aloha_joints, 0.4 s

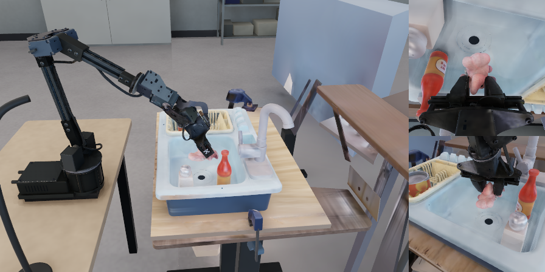R joints -14 -9 35 24 37 -43, 309 -36 106, 50 12 -86, -23 97 1, 20. Camera 256 -690 530, 6 86 -51, 100 -7 0
[-0.236, -0.159, 0.616, 0.410, 0.654, -0.742, 0.39]

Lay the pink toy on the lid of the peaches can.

[-0.198, -0.196, 0.608, 0.359, 0.684, -0.660, 0.00]
